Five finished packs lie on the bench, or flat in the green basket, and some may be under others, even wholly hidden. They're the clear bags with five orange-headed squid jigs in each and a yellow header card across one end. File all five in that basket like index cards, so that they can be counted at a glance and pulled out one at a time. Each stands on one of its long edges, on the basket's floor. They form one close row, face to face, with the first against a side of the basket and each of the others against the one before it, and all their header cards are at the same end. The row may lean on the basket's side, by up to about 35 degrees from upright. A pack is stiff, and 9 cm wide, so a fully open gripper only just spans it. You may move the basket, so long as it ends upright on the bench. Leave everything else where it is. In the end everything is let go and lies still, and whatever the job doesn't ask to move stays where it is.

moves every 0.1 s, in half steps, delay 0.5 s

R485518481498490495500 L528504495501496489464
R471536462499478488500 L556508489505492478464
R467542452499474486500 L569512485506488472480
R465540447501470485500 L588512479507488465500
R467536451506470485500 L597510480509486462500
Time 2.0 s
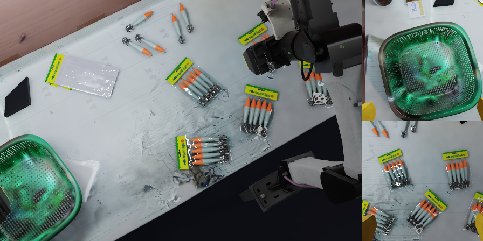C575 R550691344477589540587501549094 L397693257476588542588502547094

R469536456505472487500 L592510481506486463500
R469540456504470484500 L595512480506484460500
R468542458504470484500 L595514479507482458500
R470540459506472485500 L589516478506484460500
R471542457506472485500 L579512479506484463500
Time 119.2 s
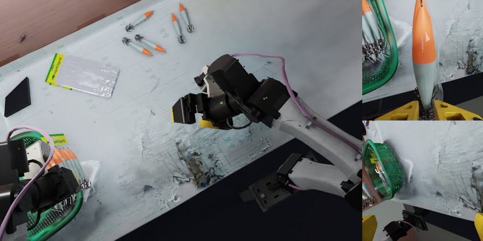C575 R504719309431571487571570506093 L438708269521594525585469543013

R502470517507508504500 L436498468495490522490
R504472518508508502500 L431502468492490523490
R503470520508508502500 L414506461488486526490
R502472517508508502500 L433504468491490520490
R502476517508508502500 L435514474488490518490
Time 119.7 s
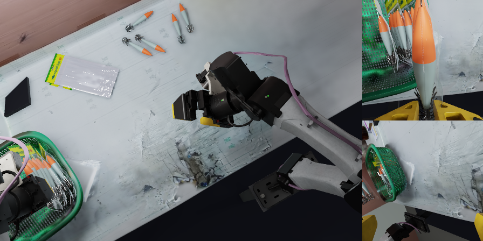C575 R505718310430571489571571504093 L422709264505597524583483552013

R502482517506508501500 L432524475486490517490
R501484519506508501500 L417534473481486519490
R502482517506508501500 L433526480485490515490
R500484516508508502500 L457532491483496507490
R499484518508508502500 L478540495481500497490
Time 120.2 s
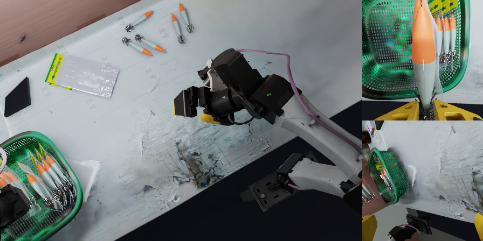C575 R505717312430570491570571502093 L411710259495598520581493558013

R499484518508508502500 L486554492476500489490
R499484520508508502500 L489560492474500486490
R499486522508508502500 L494570494481500492490
R499486522507508504500 L501576498490500497490
R499486522507508504500 L504578502
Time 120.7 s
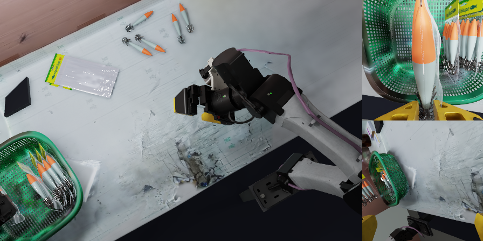C575 R505717313430571492571571500093 L401716256489599509577503563013

R498488521508508502500 L506574514
R496490520508508502500 L507572529505498507490
R497492519508508502500 L509562530505498507490
R498492521508508502500 L504548527505496507490
R499496522506510501500 L499536522503494506490
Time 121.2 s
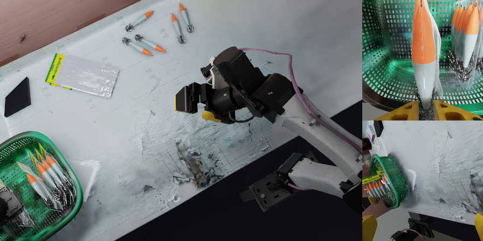C575 R506717314429571494571571498093 L402733254498600495578504562013

R499498522506510501500 L502522522503494506490
R500500521504510500500 L509512521502496505490
R500500521504508500500 L519504524495496509490
R501502519505508498500 L525500525492496511490
R502502517505508498500 L517500518492494511490
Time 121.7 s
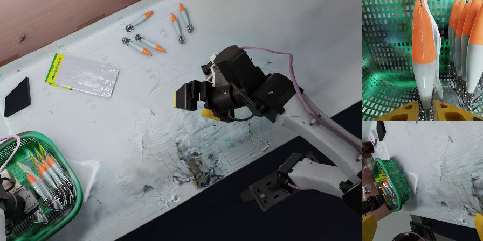C575 R505716316429570496570571497093 L405745257497600496579504561013

R500502516505506498500 L517500518492492511490
R500502516504506500500 L515500515489492512490
R500502516504506500500 L515496515489492512490
R500504513504506500500 L511496513491494509490
R500502513504506497500 L507496508495494504490
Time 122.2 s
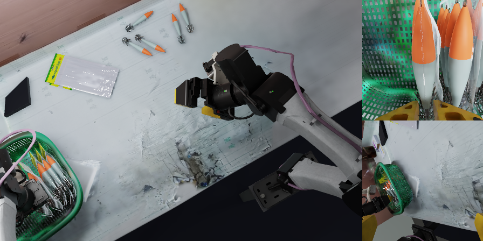C575 R506716317428570499570572496093 L409746262493600496580508560013

R500502513504506497500 L505498507499494502490
R499502515504506497500 L501500503505496496490
R500500513504506500500 L497502501508496489490
R499498511 L496504498508496489490
R500498509 L496506498511498488490
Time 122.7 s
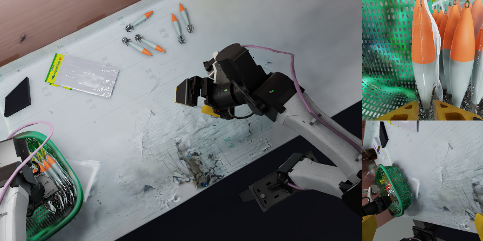C575 R506717318428570500569572495093 L411746264486599490578517560013

R501500507 L497504496512500486490
R502500505 L499502497510500490490
R502500505 L500500500508500493490
R501500503 L504500502506502497490
L504498502
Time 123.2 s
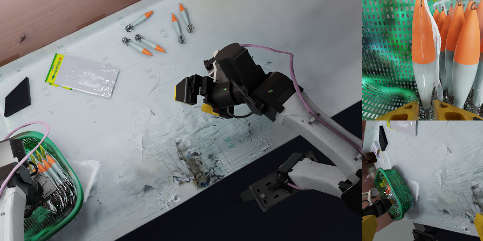C575 R505717319429570502570571494093 L410747264490599492577512562013

L504498500
L504498500
L504498500
L504498500
L504498500
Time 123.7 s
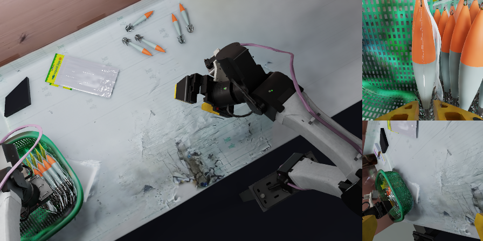C575 R506717320429570503570572494093 L410748263494600495578508562013

L504500502
L504500502
L504500502
L504500502
L504500502
L504500502
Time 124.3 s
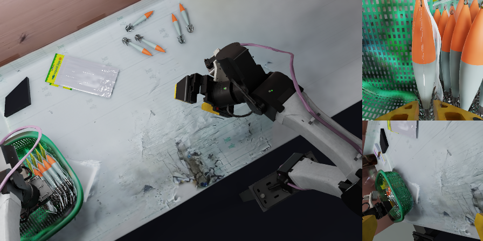C575 R506717320429570503570571494093 L409747263494600496578507562013

L497500496501500498517
L491500491501500498517
L491496491500500500514
L491492491
L491476488495500504500
L491462486495500504500
L491438484495500504500
L487416486496500507500
L458436489500498504500
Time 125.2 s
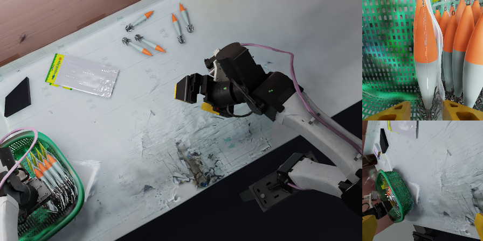C575 R506717320429570503570571494093 L409748263497600498578504563028

L434464487501498498500
L420506480
L421532482493502501500
L449550493492506502500
L469554499493506505500
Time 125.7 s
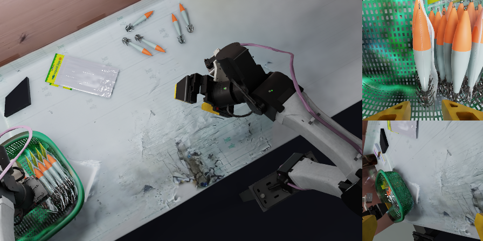C575 R506717320429570503570571494093 L409740264498600501578501562028

L487546502493506505500
L494538503493504505500
L499524511493502505500
L505516512492500507500
L511512513492500507500
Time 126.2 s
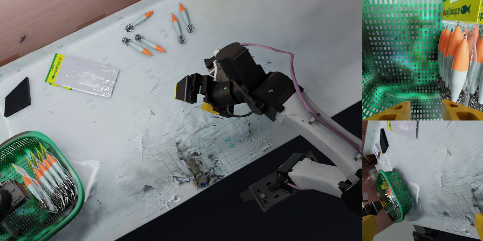C575 R506717320429570503570571494093 L399742262502600504576496565028

L511510513490498506500
L510512510490496506500
L510510510490496506500
L502508505490496506500
L496508500490496506500
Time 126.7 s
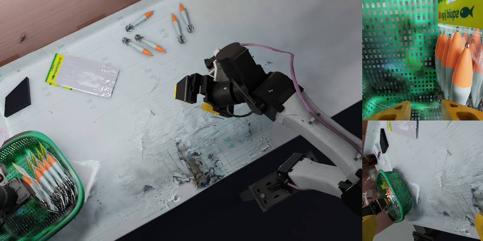C575 R506717320429570503570571494093 L400746264502600505578495562028

L481498490490496506500
L472488480490496506500
L460448481490498506500
L453408482490498506500
L448380495492500507500
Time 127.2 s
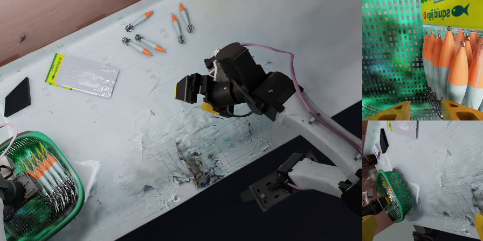C575 R506717320429570503570571494093 L404746267502600505578496562028

L456378497486500504500
L462394500490502506500
L461406502497500510500
L473444490495500509500
L483476484490500506500
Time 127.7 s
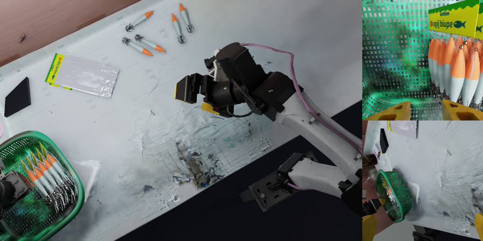C575 R506717320429570503570571494093 L399737268500600508577495563028

L490504481485500503500
L489508483485498503500
L486506488488498505500
L485506490488498505500
L486504492491498504500
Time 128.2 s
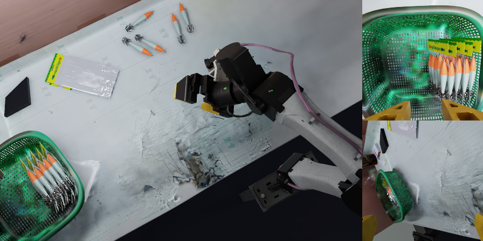C575 R506717320429570503570571494093 L392715273495599515578495563028

L488500493494498506500
L490498493497498505500
L494498494
L496498498
hold
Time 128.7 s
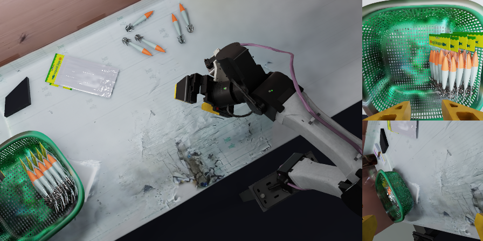C575 R506717320429570503570571494093 L392716272496599512578496563028

hold
hold
hold
hold
hold
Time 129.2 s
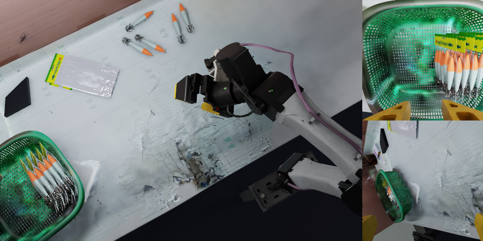C575 R506717320429570503570571494093 L391716271494599509577499563028

hold
hold
hold
hold
hold
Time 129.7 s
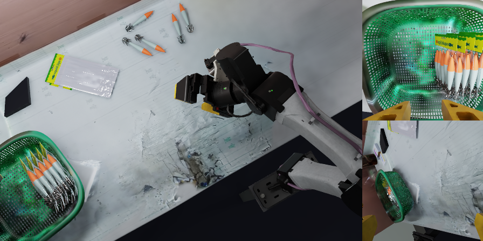C575 R506717320429570503570571494093 L391716271494599509577499563028

hold
hold
hold
hold
hold
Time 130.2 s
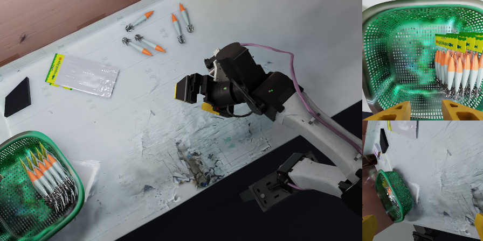C575 R506717320429570503570571494093 L391716271494599509577499563028

done
